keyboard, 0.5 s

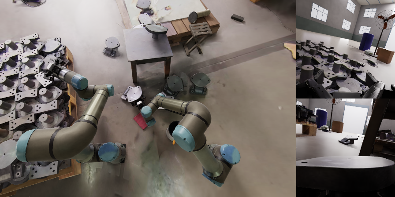R -134 1061 513, -46 16 88, 86 -17 48, 50. L -646 663 526, -86 11 49, 47 -20 86, 88. Camera 1107, -1 91 41, 100 2 0

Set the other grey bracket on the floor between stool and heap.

R> r2 x40
